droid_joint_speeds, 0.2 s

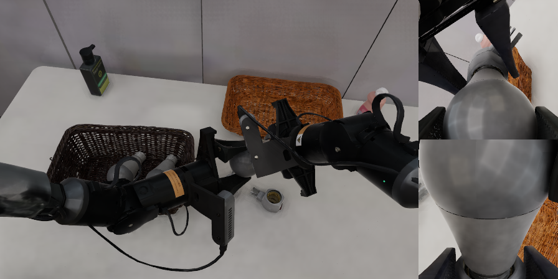R joints 26 85 -55 2 32 -94, 329 -133 181, 45 29 -85, 74 42 53, 45. L joints -53 105 -42 -2 -44 65, 288 -77 192, 60 -77 -23, -48 -10 -87, 58. Camera 0 -57 675, 56 8 -83, 15 -99 0

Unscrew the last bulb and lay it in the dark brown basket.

[-0.01, 0.00, 0.00, 0.01, 0.00, -0.01, 1.00, 0.01, 0.01, 0.02, 0.05, -0.06, -2.12, 0.48]
